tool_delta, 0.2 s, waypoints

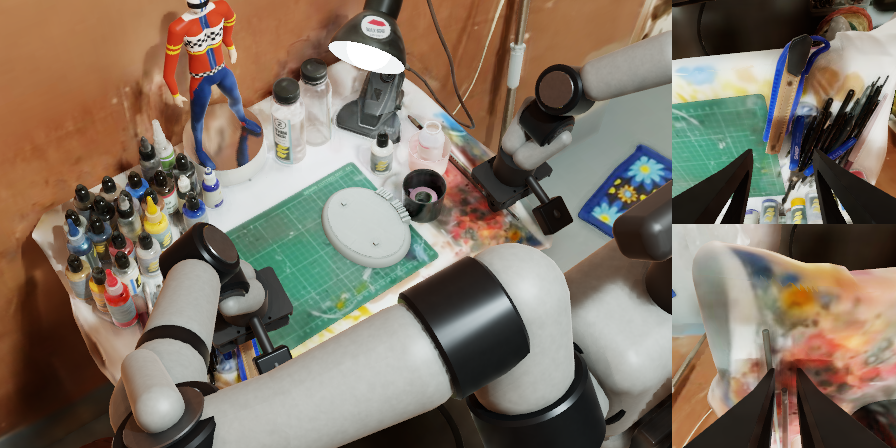R 240 1090 818, -8 99 11, -82 0 -57, 15. L -117 1009 553, -7 99 13, -88 0 -47, 44. Camera 1105, 0 81 58, 100 0 0

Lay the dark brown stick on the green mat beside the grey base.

R499499501500500499499 L507502506502501507501
